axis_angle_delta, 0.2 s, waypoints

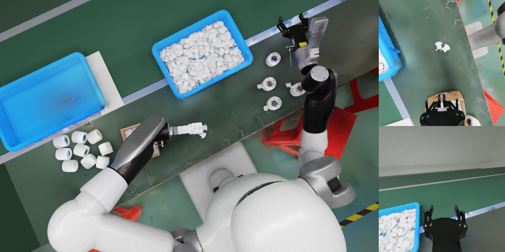R 512 -461 253, 93 -27 -26, -28 -96 0, 69. L 351 157 94, 0 0 -100, -95 31 0, 7. Camera 288 68 1132, 4 -2 -100, -45 -90 0

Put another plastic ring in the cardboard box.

left position: 1.2 5.5 -0.5; rotation: 0.00 -0.08 1.00 2.0; gripper: 0.0
